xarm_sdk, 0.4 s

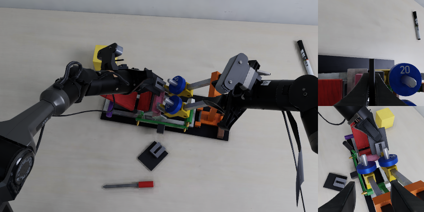R 345 -99 265, 29 67 -68, 92 -39 1, 39. L 430 62 137, 44 -66 -61, -6 -70 71, 5. Camera -1 -14 951, 40 4 -91, 10 -99 0
right.set_servo_cartesian([344.9, -99.1, 265.0, 179.2, -46.9, 67.8])
right.set_gripper_position(334)
left.set_servo_cartesian([430.1, 61.6, 137.4, 130.7, -20.1, 17.0])
left.set_gripper_position(42)

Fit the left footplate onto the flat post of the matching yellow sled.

right.set_servo_cartesian([344.9, -99.0, 264.8, 179.2, -47.0, 67.8])
right.set_gripper_position(339)
left.set_servo_cartesian([430.0, 56.7, 126.0, 131.2, -19.7, 16.9])
left.set_gripper_position(16)
